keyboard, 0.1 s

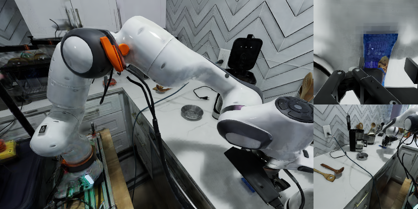R 342 484 236, 22 97 10, -32 -2 95, 66. Camera 515, -1 57 82, 100 2 0

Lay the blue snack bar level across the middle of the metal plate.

> d1 f2 x1
